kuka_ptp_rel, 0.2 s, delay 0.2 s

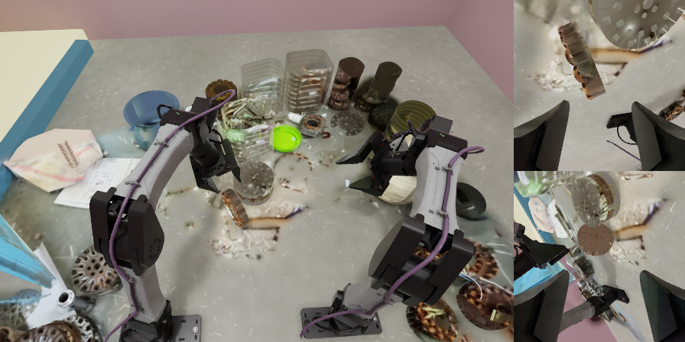R joints -31 91 86 -70 -46 18, 314 -267 235, 51 53 -67, -46 -49 -74, 75. L joints -18 109 103 -71 15 -35, 341 53 171, 12 -31 -94, 24 -91 33, 67. Camera -85 -5 837, 57 -3 -82, -6 -100 0

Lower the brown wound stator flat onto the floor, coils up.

R: GRIP(75.2)
L: PTP_REL {A1 -1.13, A2 5.88, A3 7.71, A4 -7.08, A5 -3.14, A6 -4.27}
L: GRIP(66.5)
